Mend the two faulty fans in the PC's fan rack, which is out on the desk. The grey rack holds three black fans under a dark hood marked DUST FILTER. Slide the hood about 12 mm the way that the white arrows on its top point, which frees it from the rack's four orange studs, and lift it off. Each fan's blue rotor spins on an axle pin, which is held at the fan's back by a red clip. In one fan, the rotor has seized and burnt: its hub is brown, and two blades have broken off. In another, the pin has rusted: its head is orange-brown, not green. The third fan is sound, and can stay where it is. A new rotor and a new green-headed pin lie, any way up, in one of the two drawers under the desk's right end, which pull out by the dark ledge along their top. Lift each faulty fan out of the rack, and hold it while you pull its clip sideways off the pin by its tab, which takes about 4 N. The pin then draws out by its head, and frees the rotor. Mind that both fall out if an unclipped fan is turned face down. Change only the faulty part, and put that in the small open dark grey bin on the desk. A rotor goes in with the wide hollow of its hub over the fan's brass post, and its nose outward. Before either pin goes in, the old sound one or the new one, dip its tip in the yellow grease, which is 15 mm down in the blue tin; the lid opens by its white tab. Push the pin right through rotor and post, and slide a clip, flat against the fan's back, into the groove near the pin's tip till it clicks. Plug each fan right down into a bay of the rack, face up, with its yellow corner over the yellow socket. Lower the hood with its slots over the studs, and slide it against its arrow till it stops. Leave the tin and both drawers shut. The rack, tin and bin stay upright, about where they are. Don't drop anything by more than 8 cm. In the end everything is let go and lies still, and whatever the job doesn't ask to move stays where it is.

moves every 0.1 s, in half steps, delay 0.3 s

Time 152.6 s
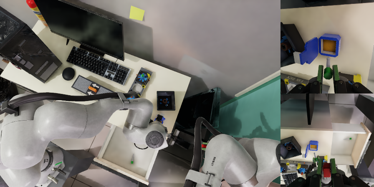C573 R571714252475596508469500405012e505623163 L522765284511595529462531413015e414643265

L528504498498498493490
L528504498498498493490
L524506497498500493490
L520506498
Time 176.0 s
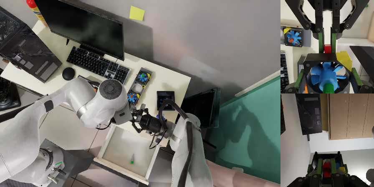C573 R483732291407492535465499406012e526638205 L476725294499600500469500405072e383625227

R495500503
R490500505
R486500506
R483502507
R481502507
R479504506
R479506508
R479506508
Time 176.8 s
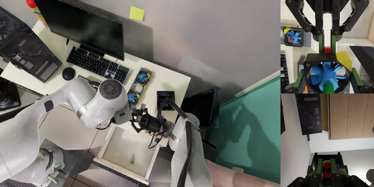C573 R482731292406492534466499406012e526638205 L476724294500600500469500405072e383625227

R481508507
R482508505
R484508503
R484508503
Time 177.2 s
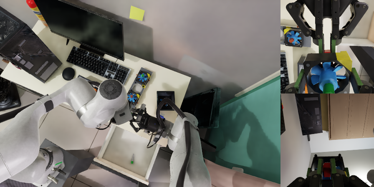C573 R480731293407491535465499406012e526638206 L476724294500600500469500405072e383625227

R484508503
R484508503
R484508503
R485508502
R489508501
R496506501 L504500499
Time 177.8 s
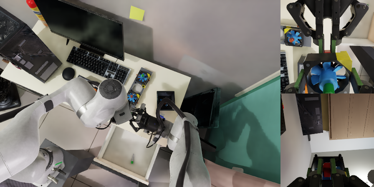C573 R480731293407491535465499406012e526638206 L476724294500600500469500405072e383625227

R497506501 L506498500
R497504501 L506498500
R497504501 L508496500
L508496500
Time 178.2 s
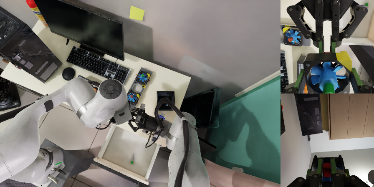C573 R478732293407491535465498406012e525638206 L476725294499600500469499405072e383625227

L508496500
L508496500
L509496499
L509496499
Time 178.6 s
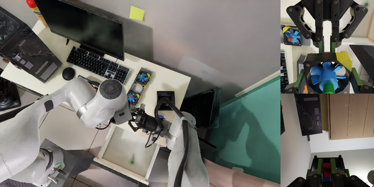C573 R478732293407491535465499406012e525638207 L475725294498600500469499405072e383625227

L509496499
L509496499
L509496499
R500504500502500501514 L509496499
R500504500502500501509 L509496499
R500504500502500501509 L509496499
L504498499
R525502499 L494500500
R544500495 L489502503
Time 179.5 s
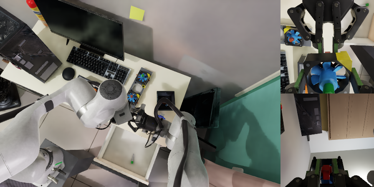C573 R477732293406491533467499406023e525638207 L477724294500600501468501405072e383625227

R561500485 L489504503
R572500476 L489504503
R574502471 L489504501
R571504466 L492504500
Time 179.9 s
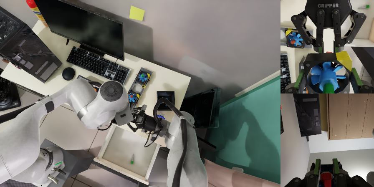C573 R478733293406491534466499406021e525639208 L478724294500600501468501405072e383625227

R556502469 L495502496
R542500473500494500500 L497502497
R526498477501494498500
R517498478501492498500
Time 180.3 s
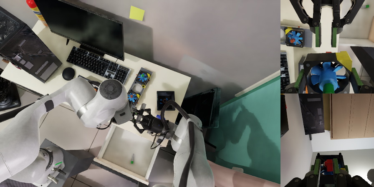C573 R488734291408491537463499407021e528639207 L477725294500600500469500405072e383625228

R513496479501492498500
R513496479500494500500
R513496479
R513496479
